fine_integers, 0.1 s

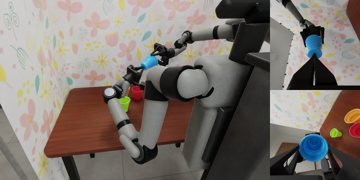R 443 117 297, -27 94 -22, 34 -12 -93, 78. L 397 183 274, 62 -74 26, 42 2 -91, 0. Camera -353 330 586, 85 -12 -51, -14 -99 0
44286,11688,29714,-17185,-5132,-164,7790,39656,18264,27410,-2727,15143,-17502,0

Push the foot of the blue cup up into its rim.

42460,13550,29581,-16912,-5402,356,3707,40252,16690,28533,-2343,15168,-17508,0
